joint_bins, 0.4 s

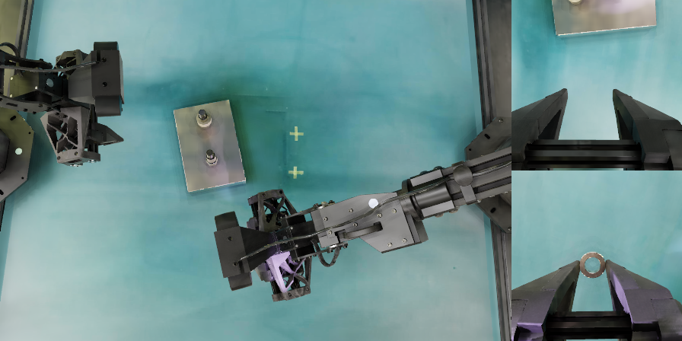R joints 18 18 18 0 28 2, -148 -12 64, -13 41 -90, 96 28 -1, 24. L joints 8 -29 55 0 37 0, 34 205 127, 5 -42 -91, -99 -14 1, 43. Camera -181 4 786, 22 -2 -97, 3 -100 3

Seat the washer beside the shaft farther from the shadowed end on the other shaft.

91 130 92 129 159 126 49 126 116 131 126 137 131 172
